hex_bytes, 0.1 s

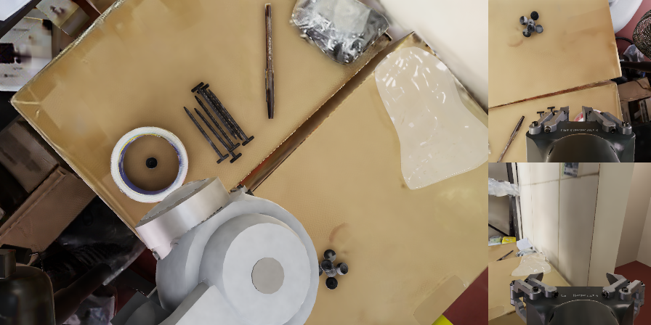R 491 540 -181, -24 28 93, 97 -1 25, 102. L 7 612 -77, -1 100 1, -86 0 -52, 22. Camera 720, 7 100 -4, 100 -7 0

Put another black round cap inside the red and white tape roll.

80080080080080080000089F7A47EB7F4806864C85
